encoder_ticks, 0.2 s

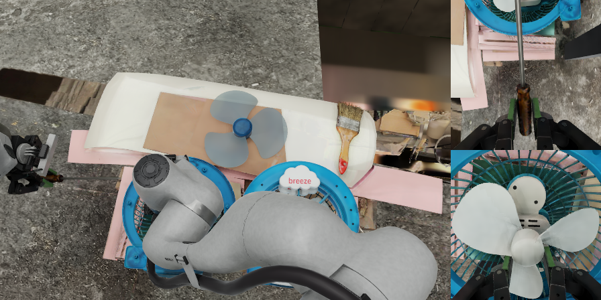R joints 24 22 26 -122 -19 140 55, 370 146 130, 2 -5 -100, 18 -98 5, 39. L joints 17 -15 12 -140 -14 117 128, 383 431 284, 0 -30 -95, -100 0 0, 19. Camera 78 -7 1261, 39 5 -92, 12 -99 0
2320,2302,2342,656,1828,3639,2678,39,2241,1883,2186,453,1885,3376,3504,19

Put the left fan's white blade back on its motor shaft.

2321,2303,2341,652,1826,3644,2680,0,2241,1883,2186,453,1885,3376,3504,0
